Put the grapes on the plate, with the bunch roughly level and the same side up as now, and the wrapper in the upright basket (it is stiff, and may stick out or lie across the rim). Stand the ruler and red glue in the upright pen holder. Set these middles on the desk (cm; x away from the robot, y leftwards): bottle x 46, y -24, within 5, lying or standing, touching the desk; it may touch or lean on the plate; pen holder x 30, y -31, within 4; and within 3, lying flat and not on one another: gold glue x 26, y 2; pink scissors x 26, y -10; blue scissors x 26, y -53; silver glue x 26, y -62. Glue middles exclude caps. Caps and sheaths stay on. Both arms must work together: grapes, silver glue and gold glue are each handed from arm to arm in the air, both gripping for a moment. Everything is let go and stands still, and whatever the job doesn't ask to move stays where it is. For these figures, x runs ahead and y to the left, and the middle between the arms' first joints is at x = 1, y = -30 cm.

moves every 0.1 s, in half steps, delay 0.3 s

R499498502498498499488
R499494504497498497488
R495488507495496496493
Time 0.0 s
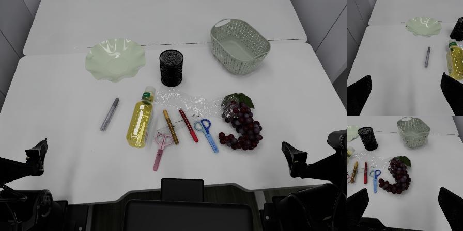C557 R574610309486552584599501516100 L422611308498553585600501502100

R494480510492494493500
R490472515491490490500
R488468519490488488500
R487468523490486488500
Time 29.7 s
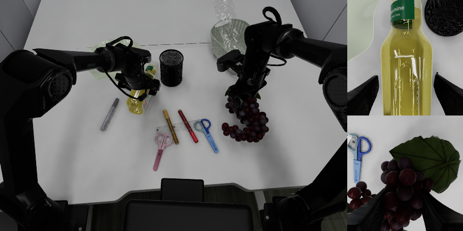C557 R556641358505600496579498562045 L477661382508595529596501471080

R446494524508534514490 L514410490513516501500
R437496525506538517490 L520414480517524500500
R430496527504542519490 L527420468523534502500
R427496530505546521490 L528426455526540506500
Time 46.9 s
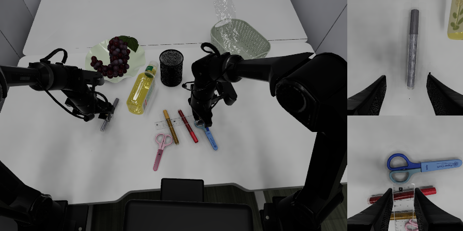C557 R523657353501600499523499403029 L445659354509599514597495476058

R499482502 L507492488486506510500
R499484504 L507492488483506511500
R499486504 L505494491488506510500
R499486504 L507496494491504507500
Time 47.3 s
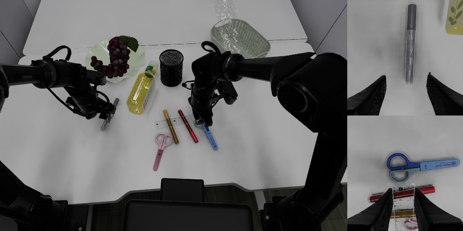C557 R523656352502600499524498403029 L445658353505599509597497475058

R499488502 L505498498494502504500
R499492502 L506498502
L505498504
L505498504
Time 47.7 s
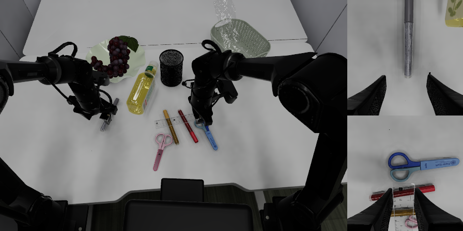C557 R523655353501600499524499403029 L445657351501600502596499473058

L505498504
L503498503
hold
hold
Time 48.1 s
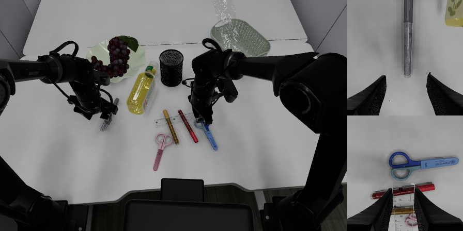C557 R522654353501600499524499403029 L446657351501600501596500473058

hold
hold
R494496510505494504490 L502514501500502500478
R485490522510490506490 L502526501500502500478
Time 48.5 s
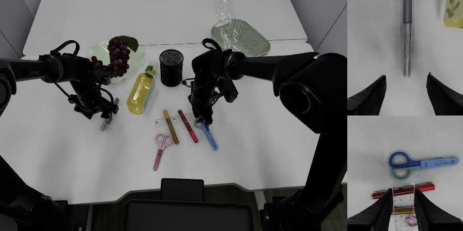C557 R522654353501600499523499403029 L446657351501600501596500472058

R474478541519480512490 L503546503502502501488
R465468557528472515490 L503560503
R459460568534466517490 L502560501
R458458570537464516490 L501554498
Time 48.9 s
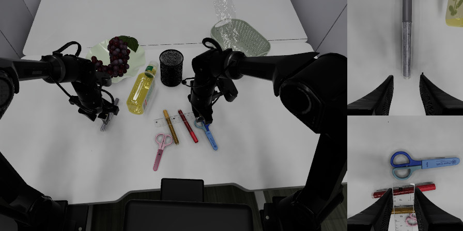C557 R522654354500600501526501403029 L446659351500600500596500472037

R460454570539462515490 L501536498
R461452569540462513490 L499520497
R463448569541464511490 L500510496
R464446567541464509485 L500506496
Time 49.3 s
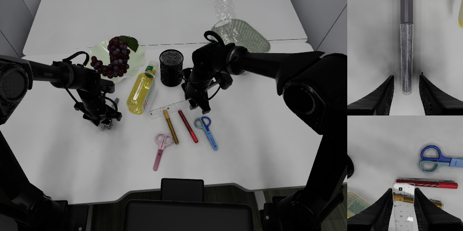C557 R516648363490598516541519411029 L447667352500600500596500471036

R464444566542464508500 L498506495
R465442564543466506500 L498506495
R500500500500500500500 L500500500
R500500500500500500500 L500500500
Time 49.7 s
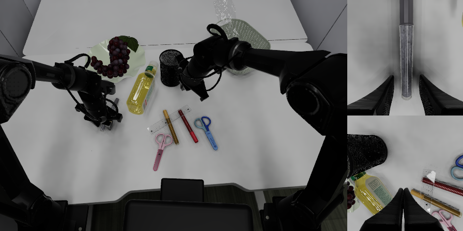C557 R511641373480593532555538426000 L447669352500600501596500471036

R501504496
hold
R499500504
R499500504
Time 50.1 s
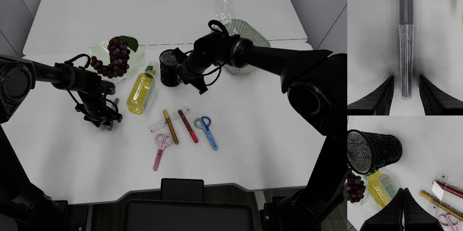C557 R509638376477590537558543431000 L447669352500600501596500471036

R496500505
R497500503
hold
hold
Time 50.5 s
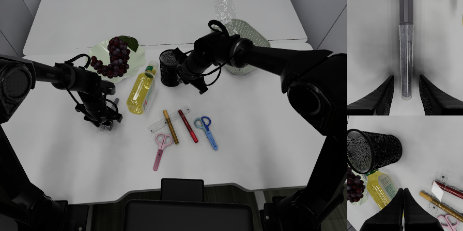C557 R509638376477590537559543432000 L447669352500600501596500471036

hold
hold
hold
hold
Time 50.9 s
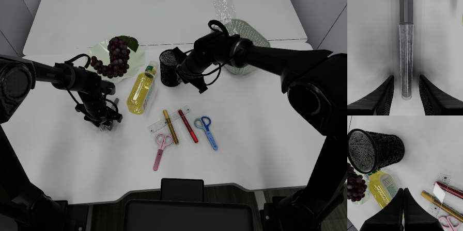C557 R509638377476589538560544433000 L447669352500600501596500471036

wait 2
R501506496496500499540 L501502498
R500512494493502497540 L499502497
R499526485486504492540 L500504496
R500538477478506490527 L500504496
R501548468471508487514 L500504496498500499464
R501550464469508486500 L500504496498500499464
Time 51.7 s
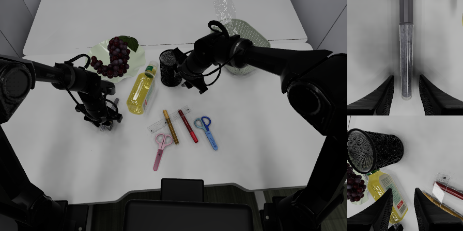C557 R509639376477590537560543433037 L447669352500600501596500471036

R502550460468508483500 L497504497497500501478
R502550456466510483500 L497504497497498501486
R503546452465510480500 L497498497497498501486
R506544451465512480500 L497494497497500501486
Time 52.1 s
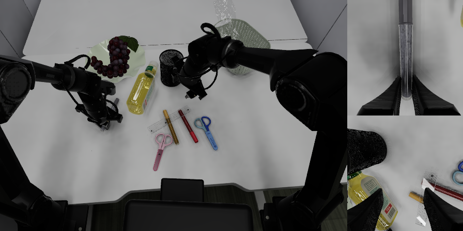C557 R510646372485596525560529426057 L447669352500600502596500471015

R506536455470510482500 L497478497
R505528464475510486500 L497466497
R501516475484508492500 L498466499
R498508482490506494500 L500462504
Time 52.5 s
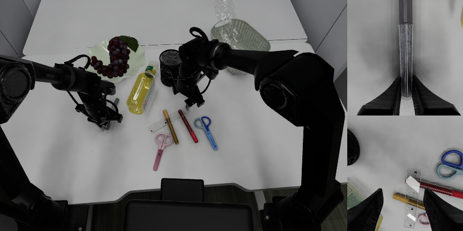C557 R511653366495599510559511420057 L447669351500600501596500471015

R496504488493504497500 L503462510
R495504490494504498500 L502460511
R497504490494502498500 L504462512
R497504490494504498500 L505464510
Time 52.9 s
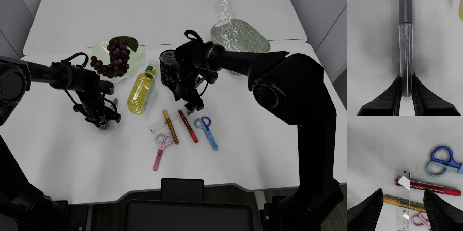C557 R512655363500600503558502418057 L446666350499600499596500471014

R499502491494502498500 L503466510
R498500493 L503466510
L505468510
L504474512
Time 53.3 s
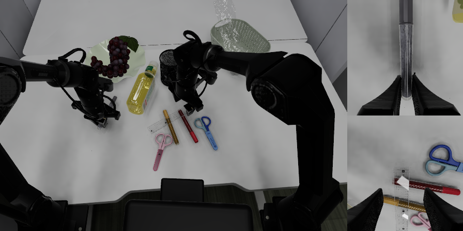C557 R512656363501600501557500418057 L446663350499600499596501471014

L504478512
L505482510
L505482510
L505482510
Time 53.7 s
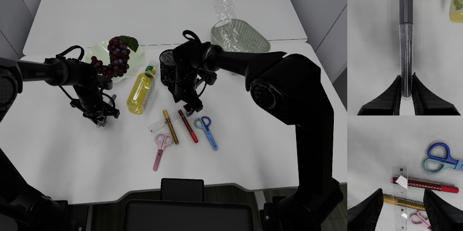C557 R512656362502600500557499418057 L446661350499600499596501471014

L503486510
L502492505
L501496503
hold
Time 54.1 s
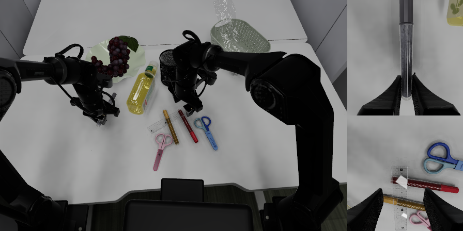C557 R512656362502600500557499418057 L446659351499600500596501472014

hold
hold
hold
R504508506500500500492
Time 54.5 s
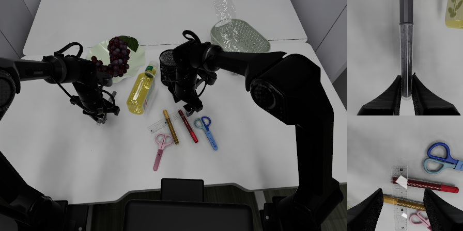C557 R512656362502600500557499418057 L446658351500600501596501472014

R506514511500500500492
R514532520500500500495
R517548528
R516554530
R513554527
R509542516
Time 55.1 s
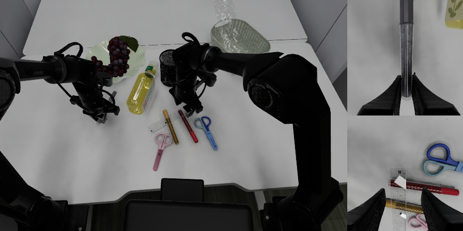C557 R512659362503600498557497418050 L446658351500600501596501472014

R507532509
R507520505
R507510505
R507506505
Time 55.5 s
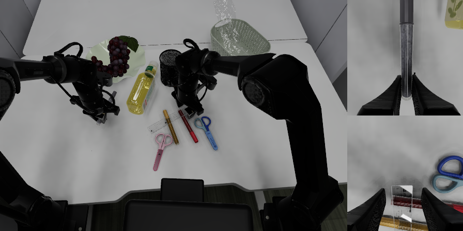C557 R514666365502600499556498417050 L446658351500600501596501472014

R507506505
R507506505
R507506503
R506504502502500501460
R504504501500500500460
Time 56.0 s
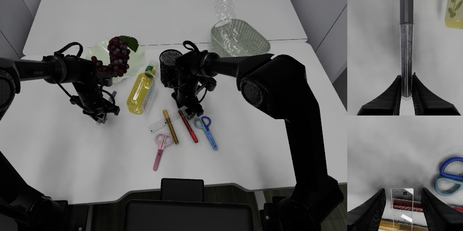C557 R514668365502600499557498418050 L446658351500600501596501472015

R502500501500500500464
R502500501500500500472
R500500500500500500472
R500500500500500500472
